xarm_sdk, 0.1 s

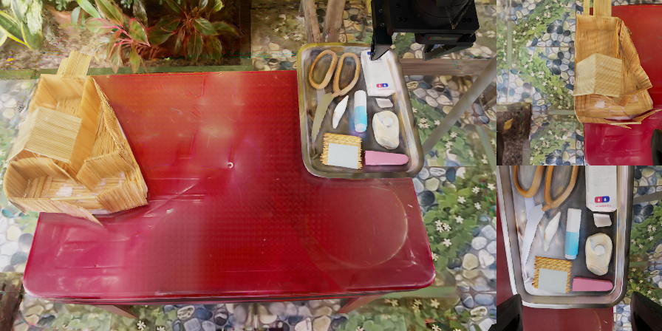R 408 -224 197, 17 0 -98, -4 -100 0, 73. L 277 360 318, 47 1 -88, 1 -100 -1, 98. Camera 45 1 568, 45 -1 -89, -2 -100 0
right.set_servo_cartesian([408.2, -224.4, 197.2, -179.9, -10.0, -2.2])
right.set_gripper_position(629)
left.set_servo_cartesian([276.5, 360.1, 317.9, -179.4, -27.9, 0.3])
left.set_gripper_position(850)

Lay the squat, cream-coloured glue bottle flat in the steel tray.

right.set_servo_cartesian([420.2, -215.3, 229.9, -179.6, -22.4, -2.7])
right.set_gripper_position(750)
left.set_servo_cartesian([276.5, 360.2, 318.1, -179.4, -27.9, 0.3])
